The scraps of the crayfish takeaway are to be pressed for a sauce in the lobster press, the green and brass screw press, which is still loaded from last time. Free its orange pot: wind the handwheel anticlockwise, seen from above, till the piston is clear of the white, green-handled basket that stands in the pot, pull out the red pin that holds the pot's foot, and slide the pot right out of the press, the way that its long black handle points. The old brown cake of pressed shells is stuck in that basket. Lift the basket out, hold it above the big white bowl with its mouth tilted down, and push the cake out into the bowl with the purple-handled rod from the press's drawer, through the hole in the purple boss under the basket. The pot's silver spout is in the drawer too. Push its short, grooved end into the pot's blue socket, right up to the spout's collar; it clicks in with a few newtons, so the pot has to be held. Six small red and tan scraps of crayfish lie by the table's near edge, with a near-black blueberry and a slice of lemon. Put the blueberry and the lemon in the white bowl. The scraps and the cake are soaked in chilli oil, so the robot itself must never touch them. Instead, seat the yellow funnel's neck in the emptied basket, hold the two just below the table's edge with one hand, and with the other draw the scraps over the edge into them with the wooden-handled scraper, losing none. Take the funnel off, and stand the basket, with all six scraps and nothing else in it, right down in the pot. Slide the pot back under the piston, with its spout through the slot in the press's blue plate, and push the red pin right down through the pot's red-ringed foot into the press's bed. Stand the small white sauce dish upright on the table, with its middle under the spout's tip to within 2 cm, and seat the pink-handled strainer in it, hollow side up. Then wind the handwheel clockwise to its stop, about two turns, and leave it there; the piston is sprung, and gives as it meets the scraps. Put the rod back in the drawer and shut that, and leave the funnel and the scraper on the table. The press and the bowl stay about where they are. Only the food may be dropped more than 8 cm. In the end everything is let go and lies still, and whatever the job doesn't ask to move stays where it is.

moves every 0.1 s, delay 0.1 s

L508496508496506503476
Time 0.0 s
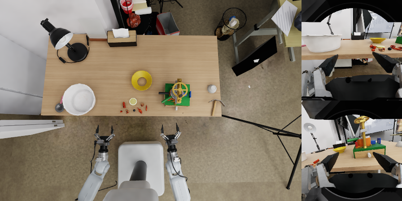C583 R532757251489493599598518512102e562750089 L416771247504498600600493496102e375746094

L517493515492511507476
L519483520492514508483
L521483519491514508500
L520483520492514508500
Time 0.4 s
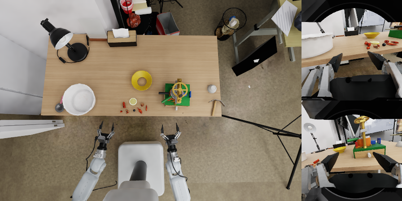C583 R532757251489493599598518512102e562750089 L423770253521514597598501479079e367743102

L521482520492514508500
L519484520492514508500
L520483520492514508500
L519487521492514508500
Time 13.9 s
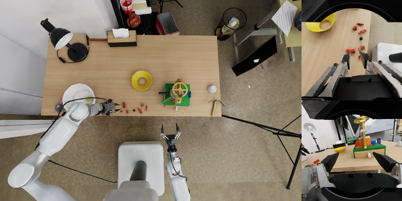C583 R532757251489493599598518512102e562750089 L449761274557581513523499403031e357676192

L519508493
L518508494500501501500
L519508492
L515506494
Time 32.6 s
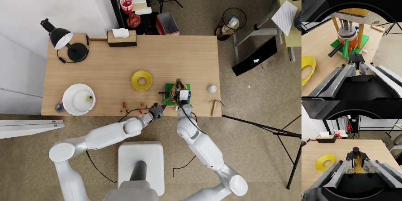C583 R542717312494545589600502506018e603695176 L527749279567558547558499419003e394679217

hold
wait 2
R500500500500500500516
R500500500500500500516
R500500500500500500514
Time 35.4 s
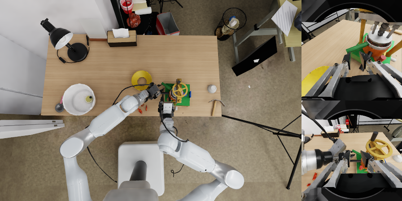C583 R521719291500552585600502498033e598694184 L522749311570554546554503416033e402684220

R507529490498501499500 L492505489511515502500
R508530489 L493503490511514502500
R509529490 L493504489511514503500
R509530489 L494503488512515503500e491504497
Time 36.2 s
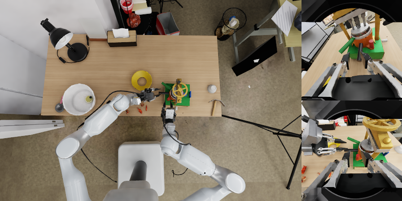C583 R527740285502555584600501497033e603698175 L518751303583546532517533407033e396685218

R506516494 L496502494507509502500
R506521492 L495503493507509502500
R503513495 L496502499504504501500
R502510496 L497502497503504501500
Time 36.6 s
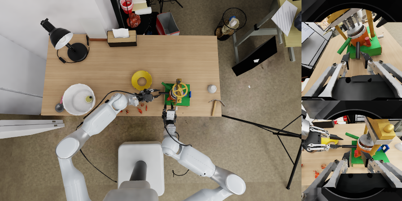C583 R529745283502555584600501496033e604699173 L517751301585545527507541409033e396685218

R502509497 L497501497504505501500
R503511496 L497502497503504501500e497506499
R502510496 L497502497503504501500e497507499
R502509496499500500500 L498501497503504500500
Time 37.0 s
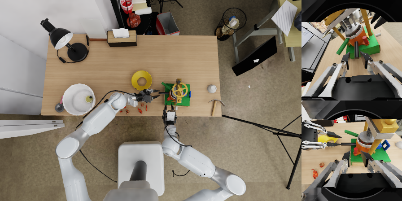C583 R530748282502554584600501496033e604700172 L516752300586545524501546411033e396686218

R502509496 L498501498503504500500
R503508497 L497501498503504501500
R502506498 L498502498
R500504499 L499501499
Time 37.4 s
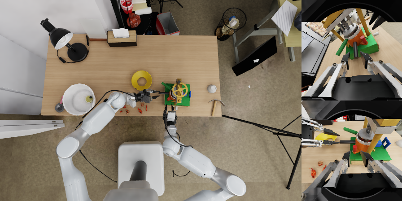C583 R531750281502555583600501497033e605700171 L516752299587544522497549413033e396687218

R500502499
R500502499
hold
hold
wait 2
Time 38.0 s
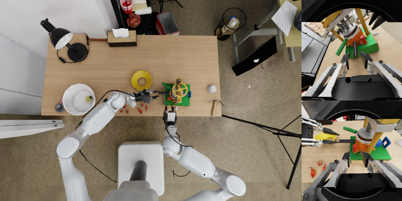C583 R531751281502555583600501497033e604701172 L515752299587544521496549413033e397688218

hold
R500507511 L510507502
R501514521 L519514504500501500500
R502517525 L523517504
R503516523 L519515506
R502512518 L514510506
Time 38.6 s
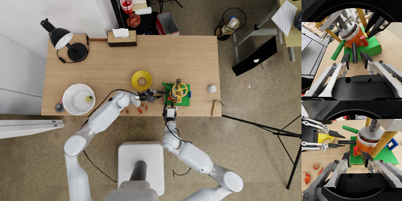C583 R531756289502555584600502497033e602702175 L524757300587544520495549413033e403691220

R503509513 L512507504e512514501
R502504507499501500466 L506503503499500500466e505511500
R501502503499501500466 L502501501499499499466
R500500501500501500477 L499500502500499499477
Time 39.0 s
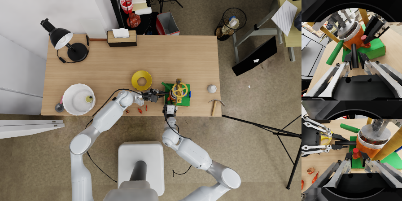C583 R531759292502556583600501496015e601704177 L527759301587545520495549413017e407694220

R500498501501500500486 L499501500500500500484
R500498501500500500486 L500500500500500500484
R500499501500500500486 L500500501500500500484
R500486500 L500501500
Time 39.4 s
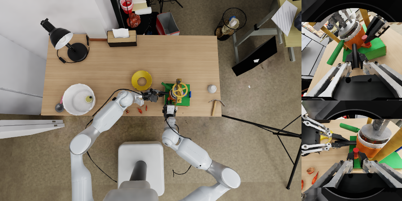C583 R531759292502556583600501496015e601703177 L527759301587544520495549413017e407695220

R500473499 L499500500
R500476500 L499500501
R500486492e503501493
R500493483e505502489
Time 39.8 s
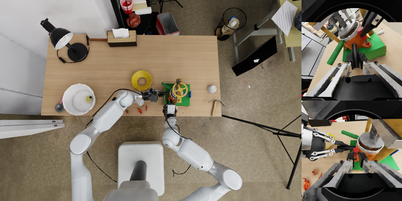C583 R532751291503556583600501496015e602702176 L526759301587544520495549413017e407695220

R498494482
R498496484
R499498486
R499499489
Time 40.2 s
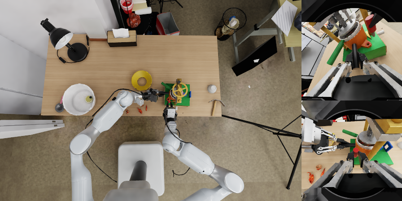C583 R531749285503555583600501496015e603702173 L526759301587544520495549413017e407695220

R499500491 Le498507499
R500500491 Le497507499
R500500491
R499500491
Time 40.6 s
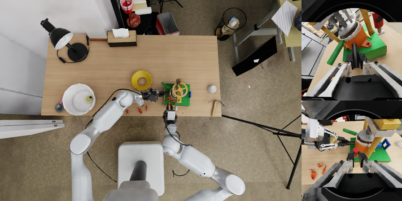C583 R531749282503555583600501496015e604701171 L526759302587544520495549413017e407696220

R500500493
R500500496
R500501498
hold
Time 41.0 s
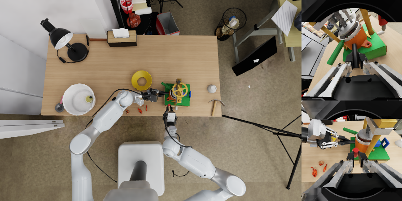C583 R531748280502555583600501496015e605701170 L526759302587544520495549413017e407696220

hold
hold
L494499500
L487498500
L476498501
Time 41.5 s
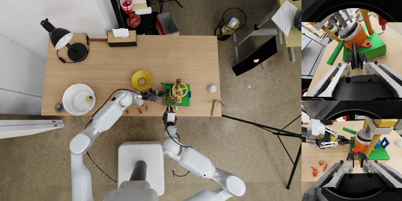C583 R531749280502556583600501496015e605701170 L524759302587544520495549413017e404696219

L470498501
L467498501
L467498501
L467498500e477504492
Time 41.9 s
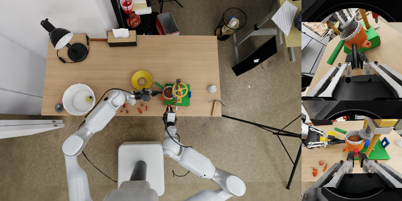C583 R531749280502556583600501496015e605701170 L511759302587545520495549413017e396696217

L467498501e477505491
L468497493500498499490
L470496484500496499490
L477495481500496499490
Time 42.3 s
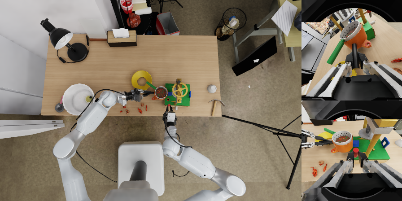C583 R531749280502556583600501496015e605701170 L496759301586545524499549413017e384696212

L481494478500497499490
L480493476500496499490
L476493474500495499490
L487493481
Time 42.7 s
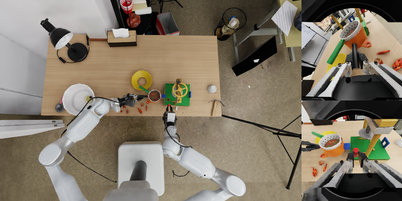C583 R531749280502556583600501496015e605701170 L485759293584545530505548412017e371693204

L488493481501498499490
L481492480501496499490
L473493476500494499490e468501469
L487494483500497499490e480503479
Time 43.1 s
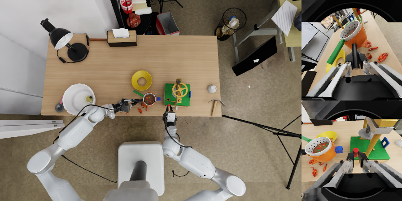C583 R531749280502556583600501496015e605701170 L476758286581546536511548413017e360692195

L490492482501497499490
L482491479501496499490
L474492475501495499490
L486494484501497499490
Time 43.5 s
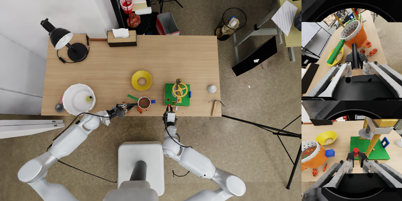C583 R531749280502556583600501496015e605701170 L467757278579545541517549414017e351691185

L488494483500497499490
L481493480500495499490
L476494477501495499490
L486494483
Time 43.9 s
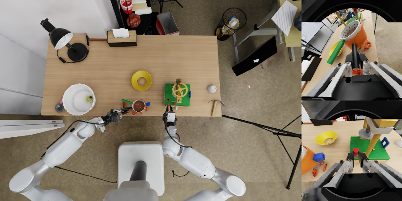C583 R531749280502556583600501496015e605701170 L459756272576545546522549416017e345690175

L491495486500498499490
L490494487500497499490
L490495488
L493495490501498499490
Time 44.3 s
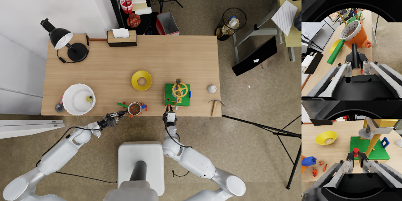C583 R531749280502556583600501496015e605701170 L454755267575545549526548416017e341689167

L494495492e495503486
L496496493
L497496495500499499490
L497495495
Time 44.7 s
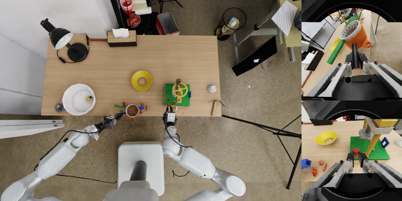C583 R531749280502556583600501496015e605701170 L450755264574545550527548417017e339689162

L497495495501499499490
L497495496
L500496497
L502496498
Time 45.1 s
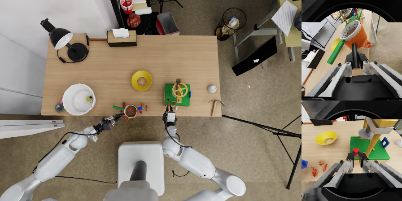C583 R531749280502556583600501496015e605701170 L448755263573545552529548417017e338689159

L504497498
L503497499
L503497499
L503496500
L502497500
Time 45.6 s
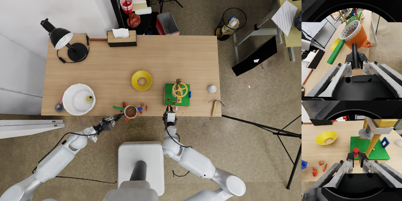C583 R531749280502556583600501496015e605701170 L449755262573545551529548417017e338689159

L502497500
L501498500
hold
hold
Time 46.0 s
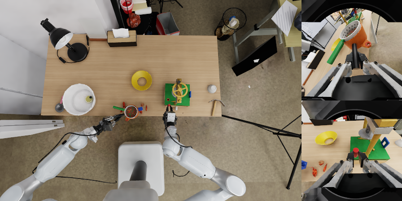C583 R531749280502556583600501496015e604701171 L449754262573544551529548417017e338689159

hold
R501504513
R502508525
R502507522
R503507518
R501507518
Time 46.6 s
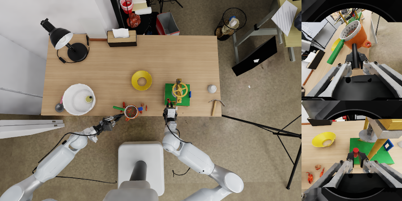C583 R531751288502556583600502496015e603703174 L449754262573544551529549417017e338689159

R501507517
R501509509
R500511503
R499510500
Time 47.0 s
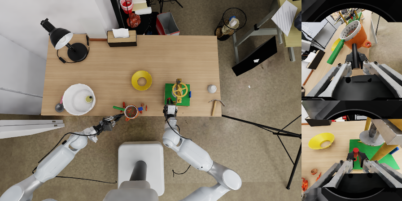C583 R532754292503555583600501496015e602704176 L449754262573544551529549417017e338689159

R498509500
R498508501
R498508500
R498508500
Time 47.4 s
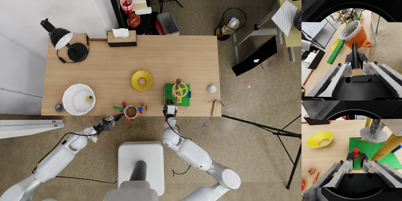C583 R532757292503556583600501496016e601705176 L449754262574544551529549417017e338689159

R499509500
R499509500
R500506500
R500503500e499505499
